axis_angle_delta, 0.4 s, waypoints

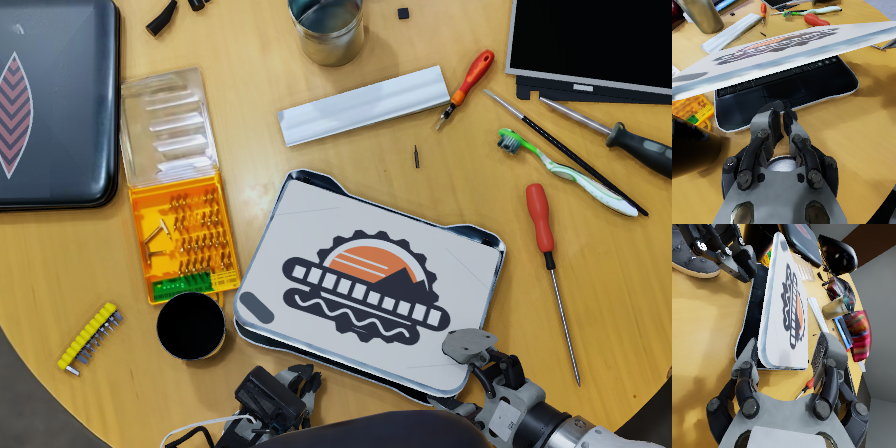R 234 -146 124, 70 58 -40, 67 -36 64, 76. L 259 0 52, 59 -71 -38, -78 -63 -4, 0. Camera 177 -14 1248, 21 -5 -98, -22 -97 0

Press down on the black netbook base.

right position: 0.0 0.0 0.0; rotation: -0.64 -0.59 -0.49 0.1; gripper: 7.6
left position: 1.6 -2.2 -0.4; rotation: 0.97 0.22 -0.10 0.6
